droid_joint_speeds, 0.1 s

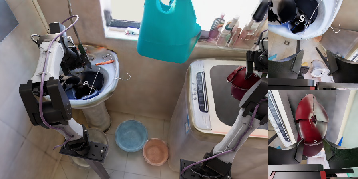R joints -22 121 132 -82 -4 -22, 400 -434 699, 33 -5 -94, -1 -100 5, 61. L joints 22 82 78 -59 12 -16, 303 347 684, 49 -2 -87, 50 -81 30, 75. Camera -200 -7 1288, 58 12 -80, 19 -98 0

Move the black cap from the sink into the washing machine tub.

[0.00, 0.00, 0.00, 0.00, 0.00, 0.00, 0.76, 0.20, 0.32, 0.26, -0.19, -0.03, 0.07, 0.13]
